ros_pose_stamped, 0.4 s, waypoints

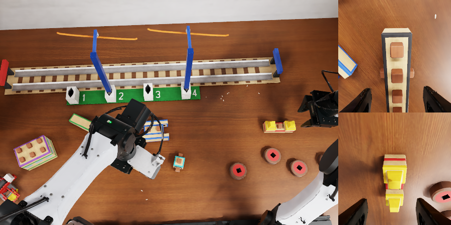R 318 -401 92, 2 28 -96, -100 3 -1, 48. L 214 127 105, 1 -2 -100, -86 51 -2, 51. Camera 29 22 899, 37 -1 -93, -4 -100 0
right_pose: {position: {x: 0.3180, y: -0.4012, z: 0.0917}, orientation: {x: -0.690, y: 0.710, z: 0.094, w: 0.106}}
right_gripper: {position: 0.0478}
left_pose: {position: {x: 0.2138, y: 0.1267, z: 0.1052}, orientation: {x: -0.497, y: 0.868, z: -0.011, w: 0.002}}
left_gripper: {position: 0.0508}

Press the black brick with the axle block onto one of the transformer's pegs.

right_pose: {position: {x: 0.3182, y: -0.4011, z: 0.0917}, orientation: {x: -0.690, y: 0.710, z: 0.094, w: 0.107}}
right_gripper: {position: 0.0484}
left_pose: {position: {x: 0.2105, y: 0.1272, z: 0.0454}, orientation: {x: -0.500, y: 0.866, z: 0.010, w: -0.005}}
left_gripper: {position: 0.0504}
